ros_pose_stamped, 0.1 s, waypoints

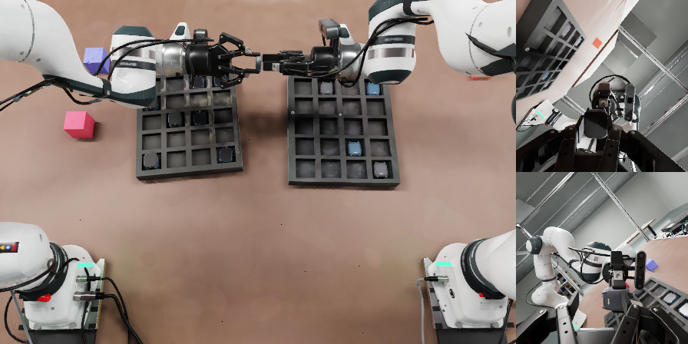R 469 -7 279, 0 100 2, 77 1 -63, 68. L 487 16 254, -7 -100 -1, 64 -5 77, 38. Camera -91 3 1028, 34 1 -94, 0 -100 -1
right_pose: {position: {x: 0.4693, y: -0.0072, z: 0.2793}, orientation: {x: -0.632, y: -0.299, z: -0.305, w: 0.646}}
right_gripper: {position: 0.0678}
left_pose: {position: {x: 0.4866, y: 0.0157, z: 0.2536}, orientation: {x: 0.675, y: 0.219, z: -0.263, w: 0.654}}
left_gripper: {position: 0.0380}

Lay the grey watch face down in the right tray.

right_pose: {position: {x: 0.4893, y: -0.0053, z: 0.2553}, orientation: {x: -0.652, y: -0.280, z: -0.316, w: 0.630}}
left_pose: {position: {x: 0.4927, y: 0.0125, z: 0.2500}, orientation: {x: 0.676, y: 0.222, z: -0.260, w: 0.653}}
left_gripper: {position: 0.0004}
